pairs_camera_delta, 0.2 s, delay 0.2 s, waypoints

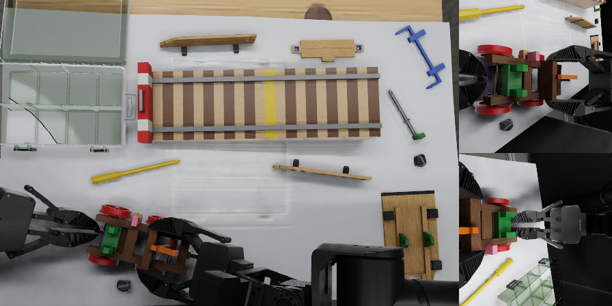R -121 145 608, -88 -17 44, 24 -97 10, 60. L -224 123 643, 75 24 61, -23 97 -9, 4. Camera 699, 9 -7 -99

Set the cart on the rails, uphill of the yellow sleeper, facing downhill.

R: position x=+1 y=+0 z=+0 rotation rx=+0.6 ry=-0.3 rz=+0.1 grip=-40 | L: position x=+2 y=+0 z=+0 rotation rx=-0.1 ry=+0.9 rz=+0.0 grip=+7
